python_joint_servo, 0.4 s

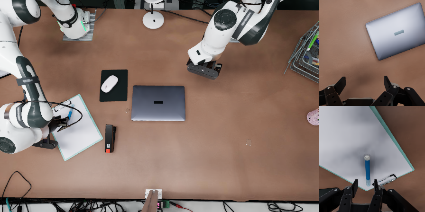R joints -4 52 10 -68 -2 91 13, 609 -479 73, -50 6 -87, -15 -99 1, 42. L joints -33 -1 -2 -129 -1 128 -14, 420 225 224, 0 0 -100, -36 -93 0, 88. Camera 858 28 1039, -31 0 -95, -1 100 0
right.servo_j([-0.078, 0.912, 0.175, -1.193, -0.038, 1.582, 0.231])
right.gripper.move(0.042)
left.servo_j([-0.577, -0.024, -0.030, -2.252, -0.016, 2.231, -0.252])
left.gripper.move(0.088)

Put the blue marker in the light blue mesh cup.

right.servo_j([-0.074, 0.929, 0.166, -1.174, -0.026, 1.576, 0.216])
left.gripper.move(0.089)
